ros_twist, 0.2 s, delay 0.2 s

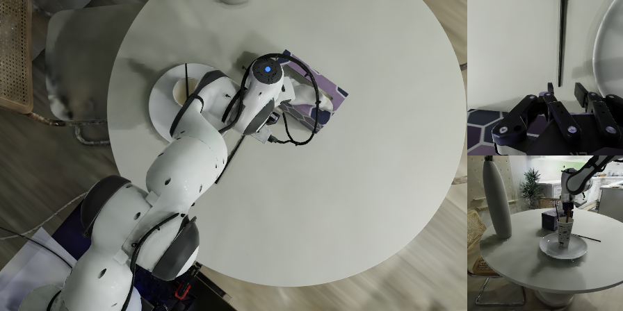R 672 25 61, -7 -1 -100, -12 99 0, 40. Camera 380 -119 1321, 13 9 -99, 61 -79 0

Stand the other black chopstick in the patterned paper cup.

twist: {linear: {x: -0.017, y: 0.002, z: -0.023}, angular: {x: 0.00, y: 0.00, z: 0.00}}
gripper: {position: 0.040}
